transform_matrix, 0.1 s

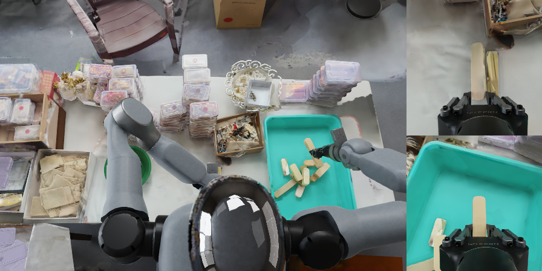R 372 -446 112, 32 10 -94, 30 -95 0, 27. L 224 4 70, 22 0 -98, -1 -100 0, 29. Camera -19 49 1329, 35 -1 -94, 0 -100 1
right matrix: 0.898 0.301 0.320 0.372 0.284 -0.954 0.100 -0.446 0.336 0.002 -0.942 0.112; gripper: 0.027
left matrix: 0.976 -0.010 0.217 0.224 -0.010 -1.000 -0.001 0.004 0.217 -0.001 -0.976 0.070; gripper: 0.029

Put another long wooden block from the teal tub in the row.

right matrix: 0.898 0.301 0.320 0.372 0.284 -0.954 0.100 -0.446 0.335 0.002 -0.942 0.112; gripper: 0.000
left matrix: 0.976 -0.005 0.218 0.225 -0.004 -1.000 -0.001 0.007 0.218 0.000 -0.976 0.052; gripper: 0.000
